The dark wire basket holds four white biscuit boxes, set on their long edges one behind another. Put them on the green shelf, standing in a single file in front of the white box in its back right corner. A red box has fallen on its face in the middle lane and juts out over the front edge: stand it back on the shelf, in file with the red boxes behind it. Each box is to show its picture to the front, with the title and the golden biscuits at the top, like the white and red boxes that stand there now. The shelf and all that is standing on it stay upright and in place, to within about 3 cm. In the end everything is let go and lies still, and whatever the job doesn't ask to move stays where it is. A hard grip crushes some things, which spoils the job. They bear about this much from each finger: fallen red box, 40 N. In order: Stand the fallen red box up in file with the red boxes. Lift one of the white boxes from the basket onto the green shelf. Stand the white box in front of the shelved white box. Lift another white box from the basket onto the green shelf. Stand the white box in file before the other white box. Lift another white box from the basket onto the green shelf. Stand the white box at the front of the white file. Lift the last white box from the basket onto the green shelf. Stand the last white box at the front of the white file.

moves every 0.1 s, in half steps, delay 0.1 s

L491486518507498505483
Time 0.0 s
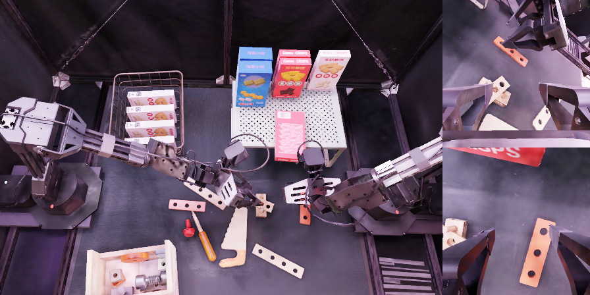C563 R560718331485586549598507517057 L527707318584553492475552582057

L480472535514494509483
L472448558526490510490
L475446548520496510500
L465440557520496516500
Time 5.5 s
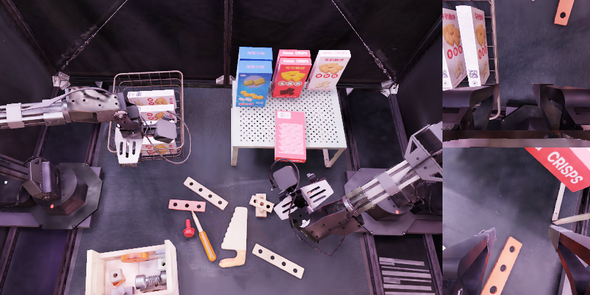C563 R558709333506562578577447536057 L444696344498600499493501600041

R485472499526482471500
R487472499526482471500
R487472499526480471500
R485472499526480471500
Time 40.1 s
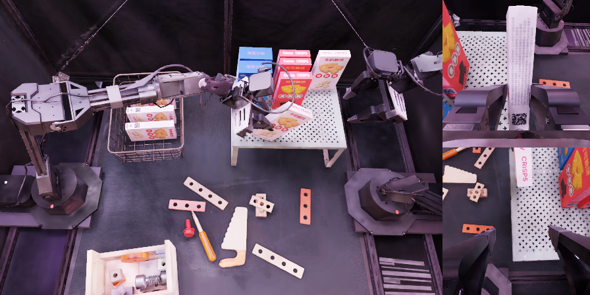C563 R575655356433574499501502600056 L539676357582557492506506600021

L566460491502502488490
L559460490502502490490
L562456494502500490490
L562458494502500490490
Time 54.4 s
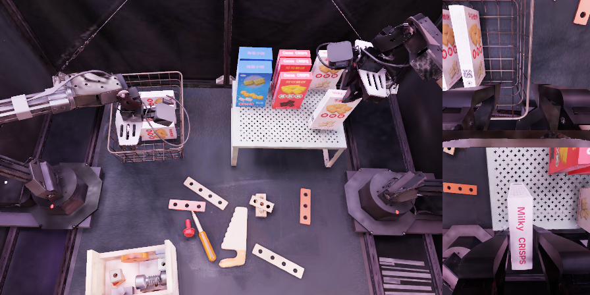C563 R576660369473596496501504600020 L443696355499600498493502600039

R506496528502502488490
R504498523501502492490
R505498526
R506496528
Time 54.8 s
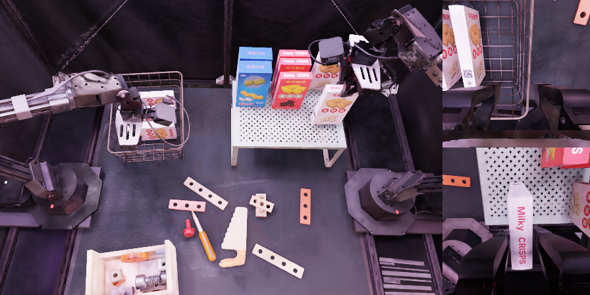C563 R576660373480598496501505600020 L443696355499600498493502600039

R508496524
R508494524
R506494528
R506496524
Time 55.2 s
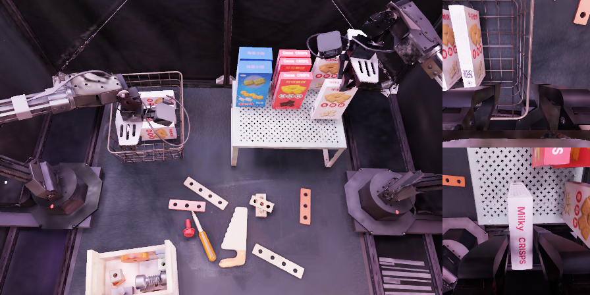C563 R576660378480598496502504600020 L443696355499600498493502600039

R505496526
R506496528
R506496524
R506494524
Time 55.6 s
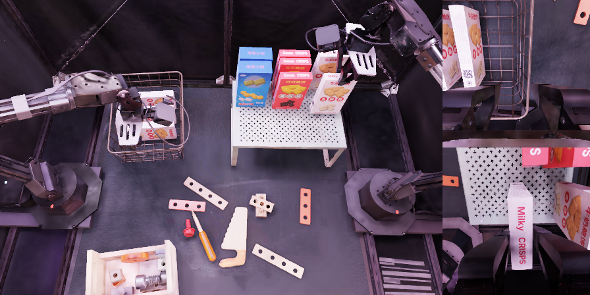C563 R577661382480598496502504600020 L443696355499600498493502600039

R505492526
R507492522
R507494522
R505494521
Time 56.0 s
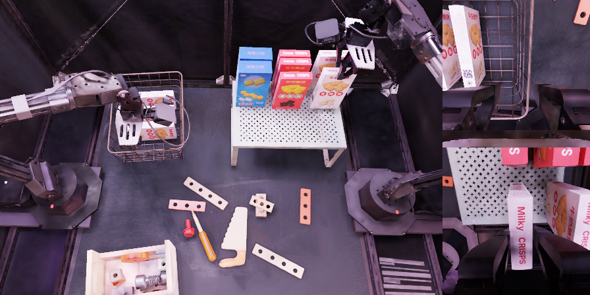C563 R577661387480598496502504600020 L443696355499600498493502600039

R505494521
R508492514
R508494514
R506494513
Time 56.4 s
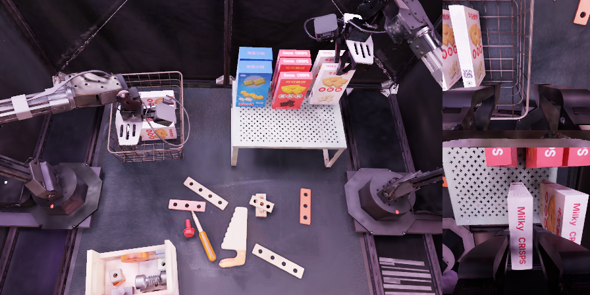C563 R577661390480598496502504600020 L443696355499600498493502600039

R507496515
R506494513
R507494511
R505498508
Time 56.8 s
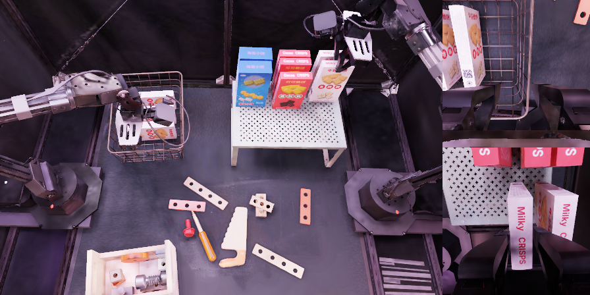C563 R577661393480598496502505600020 L443696355499600498493502600039

R507498505
R505498504
R507500505
R507502503
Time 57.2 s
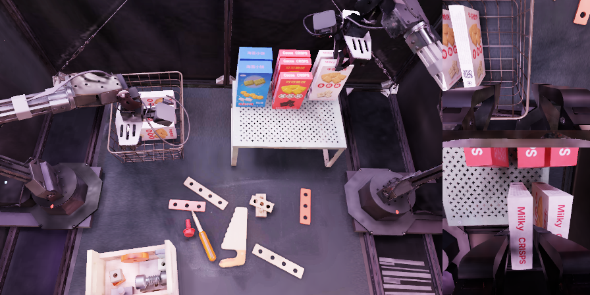C563 R577662394480598496502504600020 L443696355499600498493502600039

R507504503
R506506500
R505508498
R506508496
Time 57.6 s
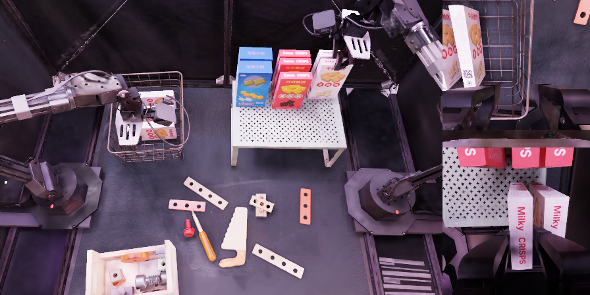C563 R577663395480598497502504600020 L443696355499600498493502600039

R507510494
R506508496
R506508496
R508506497
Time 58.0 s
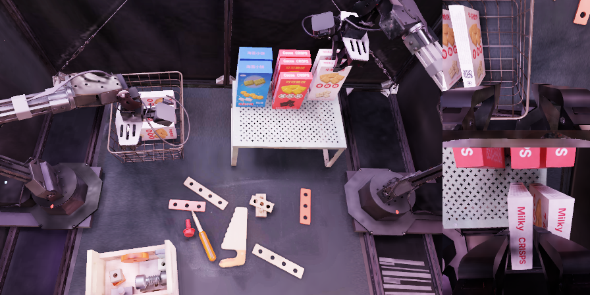C563 R577664395480598497502504600020 L443696355499600498493502600039

R507506494
R507506494
R507506494
R508506497
R508506497
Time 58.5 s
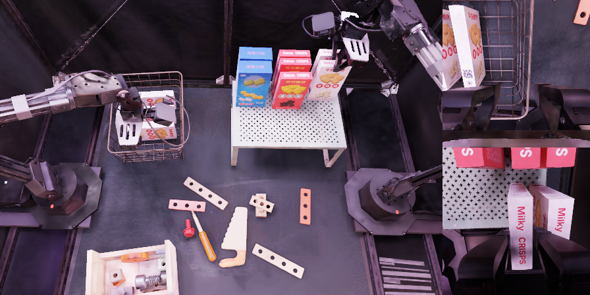C563 R577664395479598497502503600020 L443696355499600498493502600039

R508504497
R508504497
R507504498
R505504498
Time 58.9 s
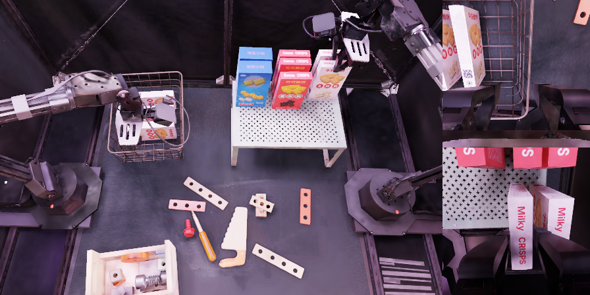C563 R577664395479598498501503600020 L443696355499600498493502600039

R504504500
R505504498
R505504498
R505504498
R504504500
R504504500
R505504498
R505504498
R505504498499500497514 L500504511
R504500495499500497510 L500508522
R504500495499500497507 L502506524
R499494497 L502506529
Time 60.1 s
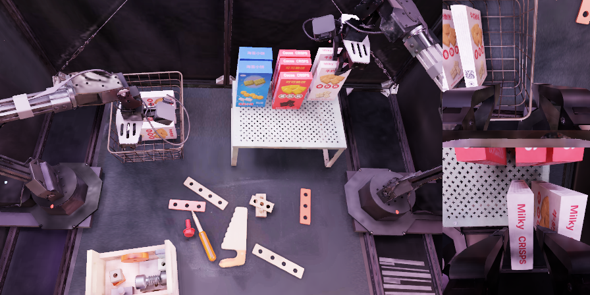C563 R578665394481598496501504600029 L442697357498600497493503600039

R498492499 L503506531
R496492499 L506502528
R496482499 L506502530
R496470499 L507504533
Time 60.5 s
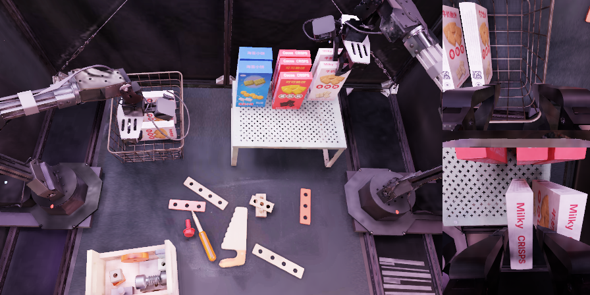C563 R578665394481598496501504600029 L442699361498600497493503600039

R497468503 L506504528
R497466503 L508502531
R496464505 L508502535
R495468502 L506502530
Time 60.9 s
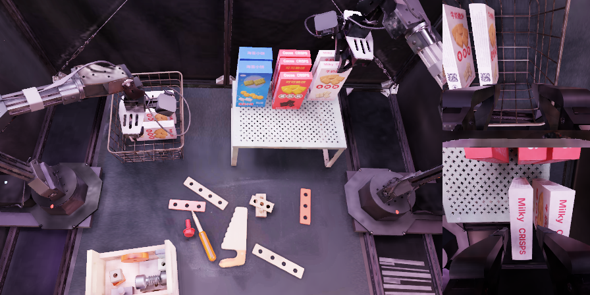C563 R578661394482598496501504600029 L442700366498600497493503600039

R494468498 L506502530
R494466493502502505500 L505504532
R496472494502502507500 L506504528
R494476487505502510500 L506506530
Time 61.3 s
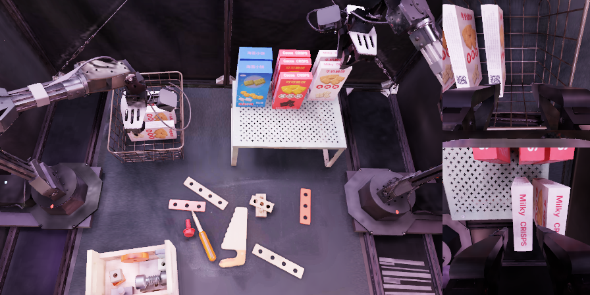C563 R578657393481598495501505600029 L442702370498600497493503600039

R494480476504500512500 L508508531
R495484479504500512500 L507508526
R497490475503502514500 L505510527
R498492471503502514500 L505514526
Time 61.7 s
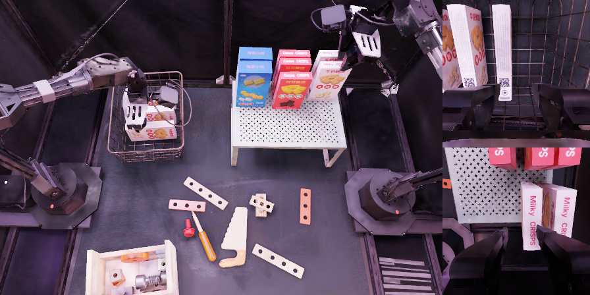C563 R577655390476597496501504600029 L442704373498600497493503600039

R498492476502502511500 L506512524
R497492475502500511500 L505514521
R495494473501500513500 L507518520
R496492477504500512500 L504516517
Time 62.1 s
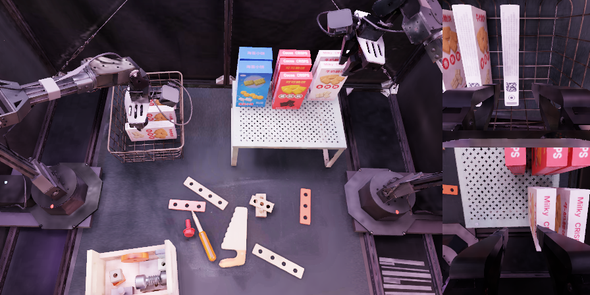C563 R577655385468595497501504600029 L443708377498600497493503600039

R495494474503500514500 L503520514
R495496473501500513500 L500526511
R496494477502500511500 L499524508
R496496477502500511500 L497526503
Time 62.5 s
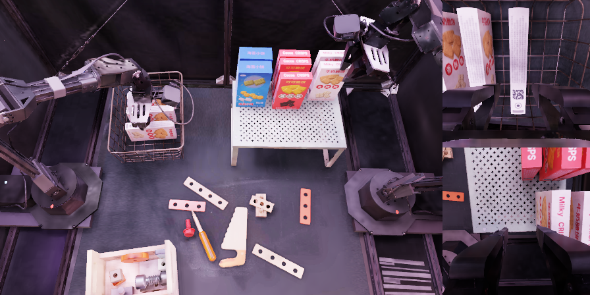C563 R577655380463593497501503600029 L443711379499600498493502600039

R495496474501500513500 L497528501
R495496479501500513500 L498526499
R494496476501500513528 L498526499
R494498472501500513528 L497530501
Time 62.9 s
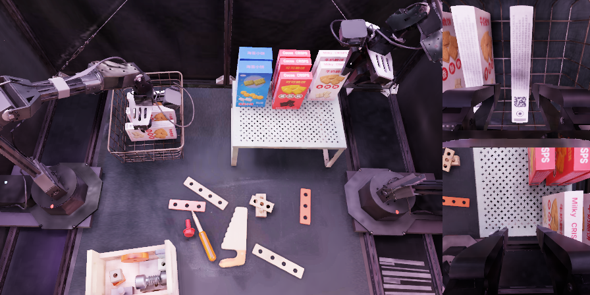C563 R577654376457590498501503600034 L443715379499600498493502600039

R496498477500500511517 L496526499
R496498477499500513500 L496526499
R495498474501500513500 L496530499
R495500479502500511500 L498526499
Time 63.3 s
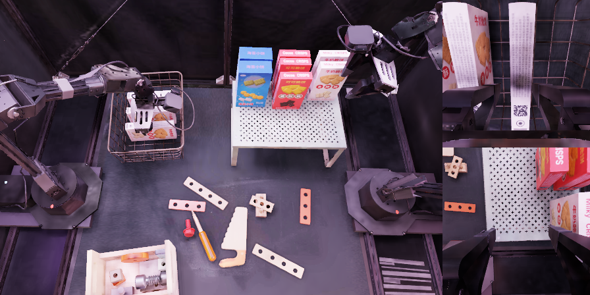C563 R577654372452587498501503600056 L443720379499600498493502600039

R493500478502500511500 L498514499
R493502478499500513500 L496506499
R495500479499500513500 L496504499
R494500481500500511500 L496502499
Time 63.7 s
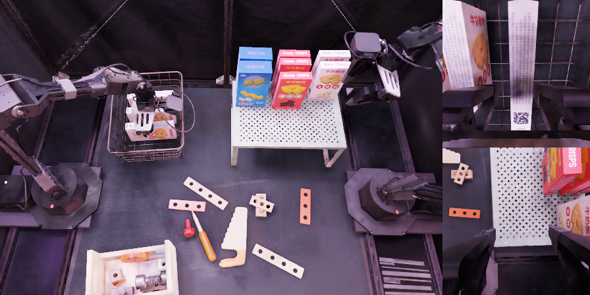C563 R576655367446584499501502600056 L443722379499600498493502600039

R494500483500500511500
R494500483500500511500
R495500485499500508500
R494500487499500508500 L498500499500500500461
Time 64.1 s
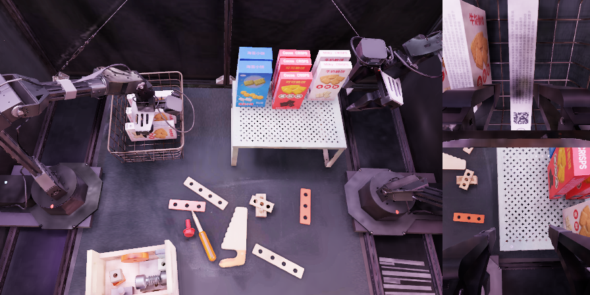C563 R576655364442581499501502600056 L443722379499600498493502600039

R495500490499500508500 L500500500500498500461
R495500490499500508500 L500498500500500500475
R495500492500500506500 L500500500500500500479
R494500493 L500498500500498500479
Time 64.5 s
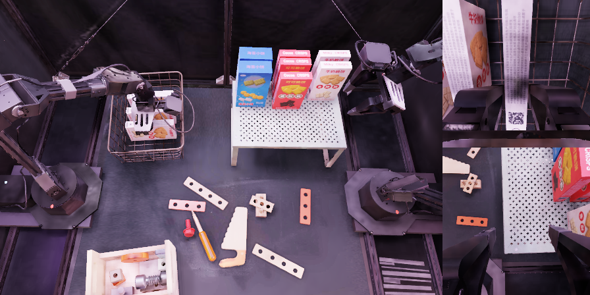C563 R576655361439579499501502600056 L443722379499600497493502600021

R494500493500500506500 L500498500500498500479
R493500495498500506500
R495500496
R495500496498500506500
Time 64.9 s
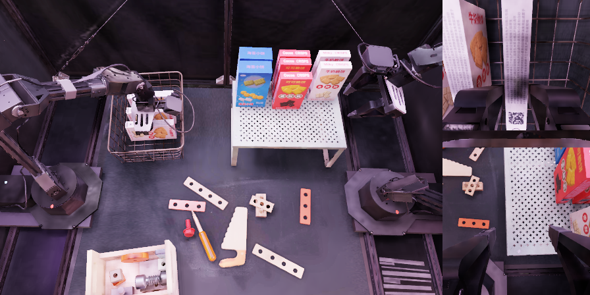C563 R576655359437578499501502600056 L443722379499600497493502600021

R496500494500500506500
R496502494500500506500
R496500494
R493500495498500506500
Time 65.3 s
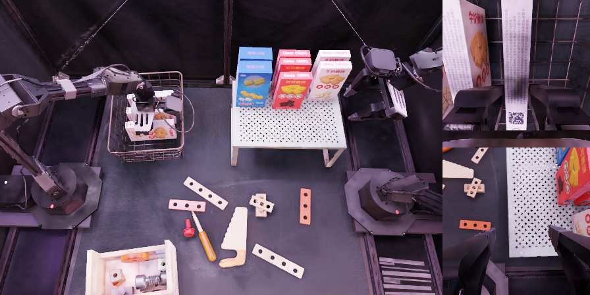C563 R576655357435576500501501600056 L443722379498600497493503600021

R495502496498500506500
R495500496498500506500
R496500499
R496500500
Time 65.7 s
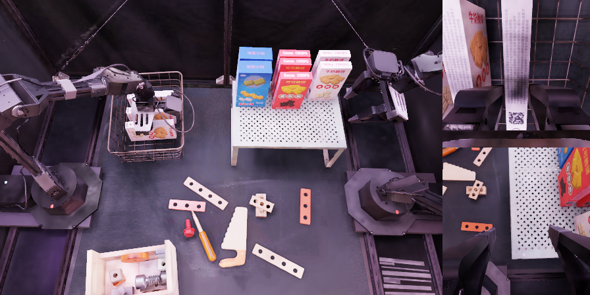C563 R576655356434575500501501600056 L443722379498600497493503600021

R497500503
R495500502
R497500503
R497500503
R497500503
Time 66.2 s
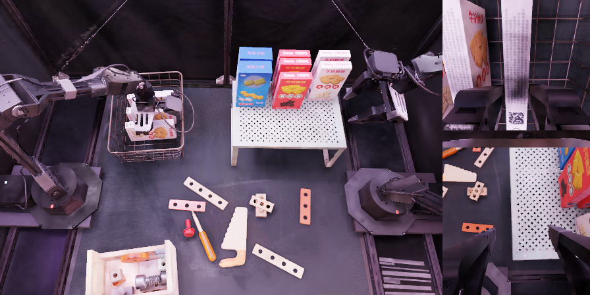C563 R575655356433574499501502600056 L443722379498600497493503600021

hold
hold
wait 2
L504472501
L506446502
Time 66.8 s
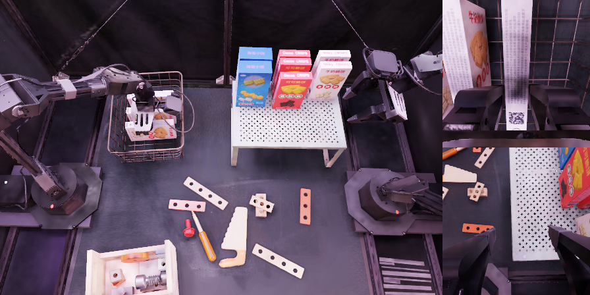C563 R575655356433574499501502600056 L443722379498600497492503600021

L509404505
L507382503
L508366501
L511362500503502497490
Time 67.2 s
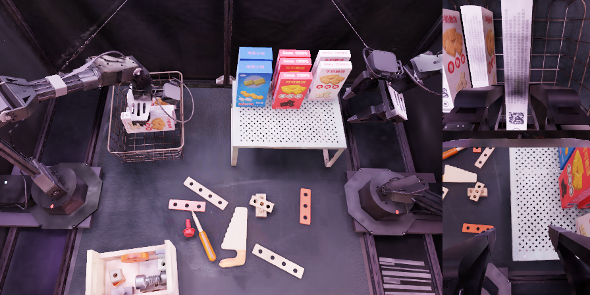C563 R575655356433574499501502600056 L443707380498600497492503600021

L526366488502504488490
L545372478503504482490
L572392463503506469490
L592410454502506462490
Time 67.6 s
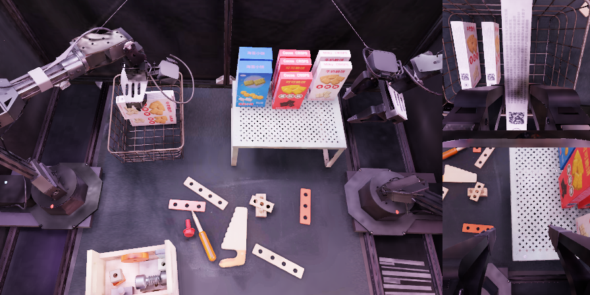C563 R575655356433574499501502600056 L449683378506600498492503600021

L596440451500506460490
L591460453502506462490
L579474461502504467490
L580478464502504467490
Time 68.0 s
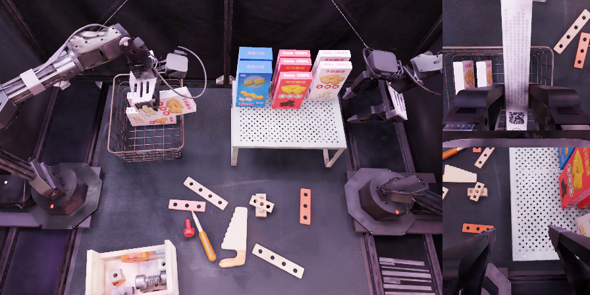C563 R575655356433574499501502600056 L463676371525597498494503600021

L583482463500504466490
L579488461499504468490
L579490461501504470490
L584490465501504470490
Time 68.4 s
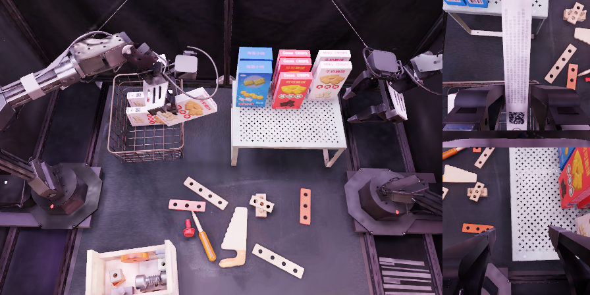C563 R575655356433574499501502600056 L476673366543590499496503600021

L586490466501504470490
L563500475499502480490
L564502479498502482490
L574504481499502480490
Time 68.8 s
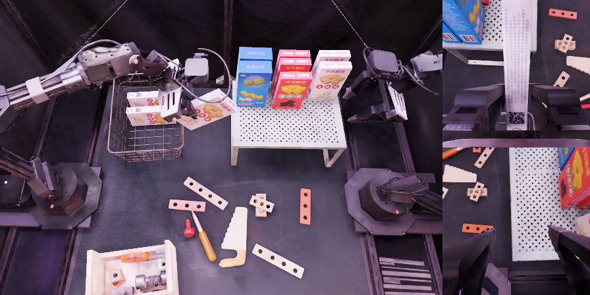C563 R575655356433574499501502600056 L490671362558582500498502600021

L587500479498502476490
L567496481500504483490
L570490486501504481490
L580488487501504479490
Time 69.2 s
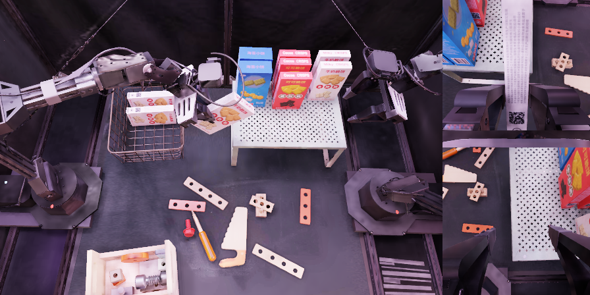C563 R575655356433574499501502600056 L501672360565576499498503600021

L594486484501504475490
L570488486501504481490
L570488486501504481490
L580484487502502477490
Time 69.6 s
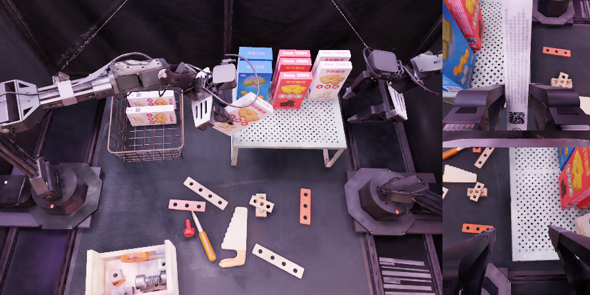C563 R575655356433574499501502600056 L513671359573568498500503600021

L591484485504502474490
L568486485503504480490
L568486485502504484490
L579482489500502483490
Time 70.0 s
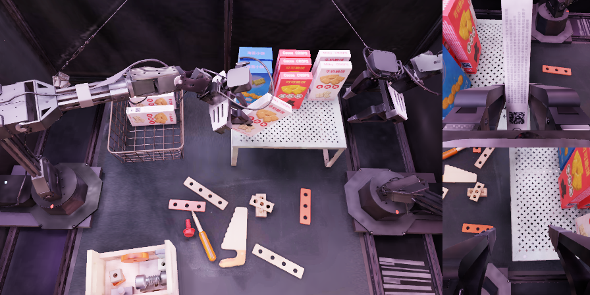C563 R575655356433574499501502600056 L525671358580561498501502600021

L591482485501502481490
L568484485501502485490
L567482487502502488490
L576482490502502488490
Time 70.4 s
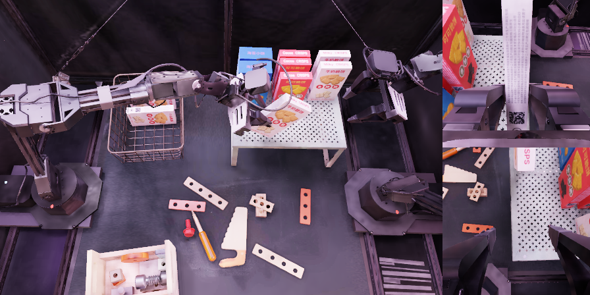C563 R575655356433574499501502600056 L536671357583556498501502600021

L587484490502502490490
L564482488503502493490
L562482489502502494490
L563478487502502494490
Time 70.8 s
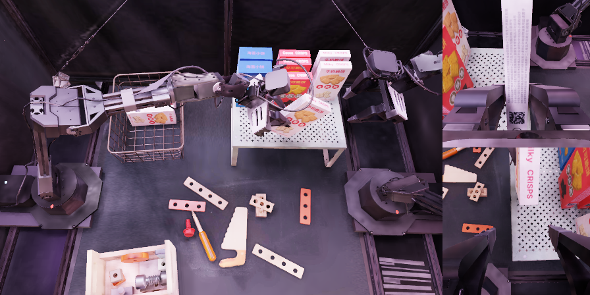C563 R575655356433574499501502600056 L549671357584554498501502600021

L562478489502502494490
L554478486502504494490
L543476488502502494490
L537476488502502494490
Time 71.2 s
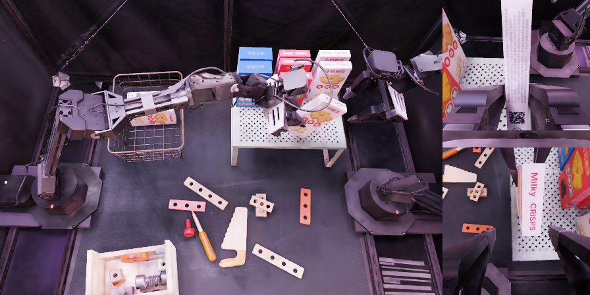C563 R575655356433574499501502600056 L558672357584554498501502600021

L530476488502502494490
L526476488502502494490
L522476487502502494490
L522474487502502494490
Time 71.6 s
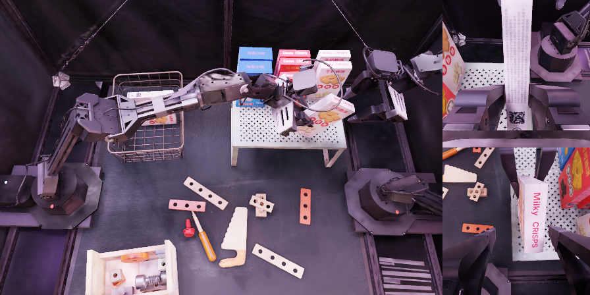C563 R575655356433574499501502600056 L562672358584554498501502600021

L522476487502502494490
L521474484502502494490
L514474486502502494490
L509472486503502493490
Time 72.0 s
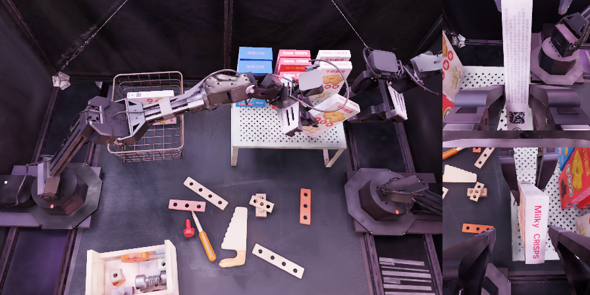C563 R575655356433574499501502600056 L565673358584554498501502600021

L505470487501502492490
L505470487501502492490
L505474487500502494490
L503474486502502494490
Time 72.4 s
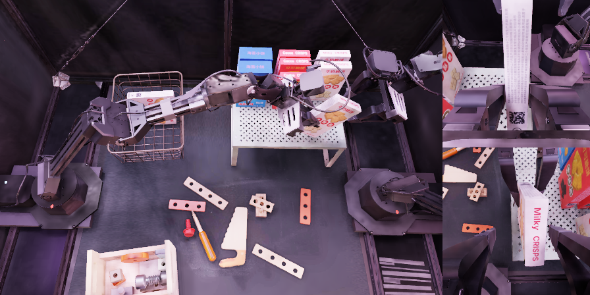C563 R575655356433574499501502600056 L566672357584554498501502600021

L502474490502502494490
L502480490
L499480497
L499480502
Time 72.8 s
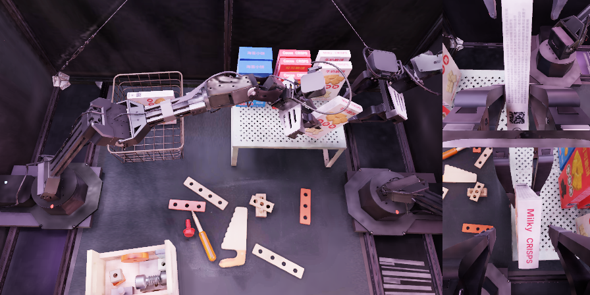C563 R575655356433574499501502600056 L566672356585553498502502600021

L499484502
L497490501
L497494501
L497494501
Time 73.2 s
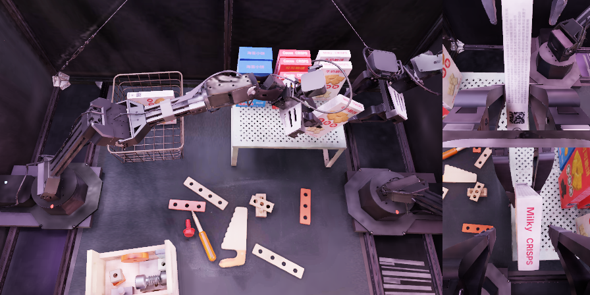C563 R575655356433574499501502600056 L566670356585552498502501600021

L497496501
hold
hold
L499506502
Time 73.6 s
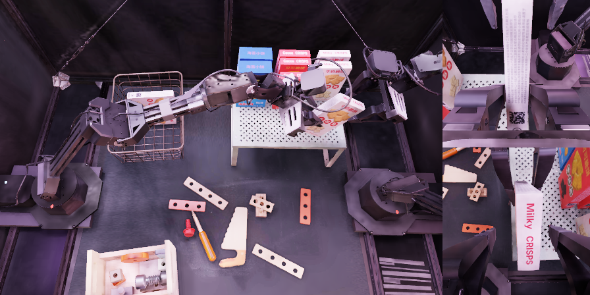C563 R575655356433574499501502600056 L566669356586551498502501600021

L500510500
L500506500
L500508500
L500504500
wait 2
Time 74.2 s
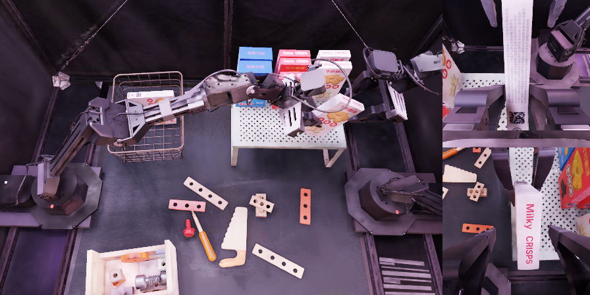C563 R575655356433574499501502600056 L566669356586552498502501600021

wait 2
R500492506500502500477
R497484514498504499477
R498486512498504499487
R499496508
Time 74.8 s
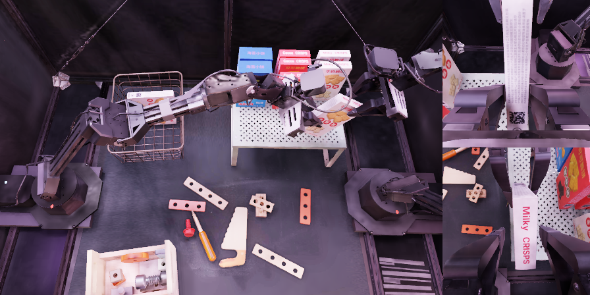C563 R575653358433574500502502600035 L566669356586552498502501600021

hold
hold
R499500502498500499465
R499498502500500500465
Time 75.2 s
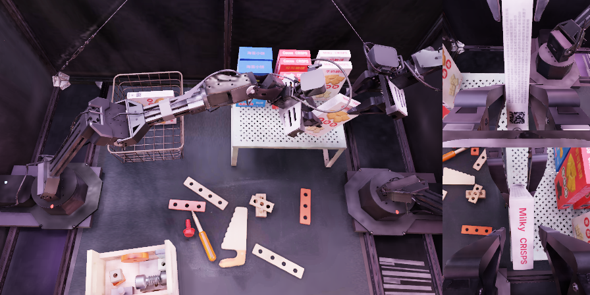C563 R575653358433574500502502600021 L566669356585552498502501600021

R499500502498500499479
R500500500498500499481
R500502500500500500481
R500500500500500500481
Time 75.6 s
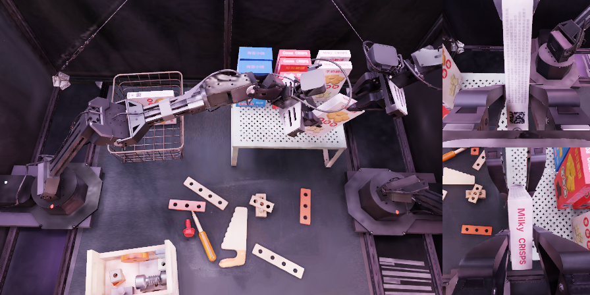C563 R575653358433574500502502600020 L566669356585552498502501600021

R498500499
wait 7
L500500500500500500514
L500500500500500500512
L502502501500500500509
hold
L500506500
